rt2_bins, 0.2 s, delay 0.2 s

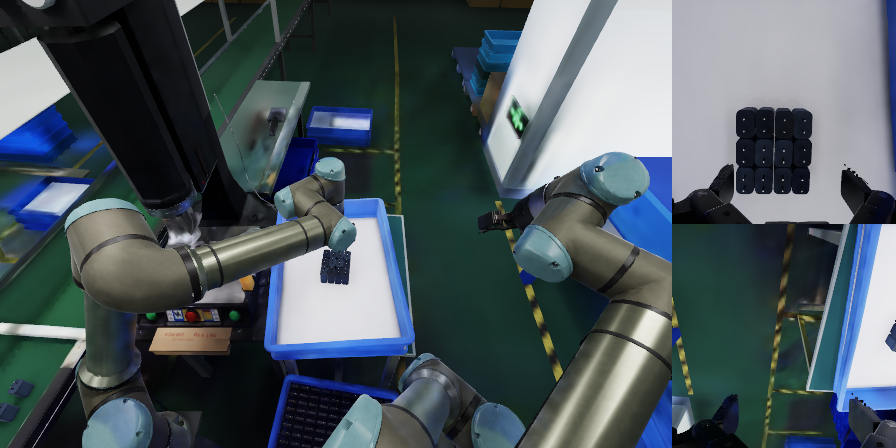R 376 -438 444, 47 2 -88, -1 100 2, 88. L 524 -38 188, -3 1 -100, 8 100 1, 87. Camera -115 -68 997, 67 2 -74, 1 -100 -1

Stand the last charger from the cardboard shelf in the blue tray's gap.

0 128 128 128 128 128 128 0 129 128 126 128 129 128 0
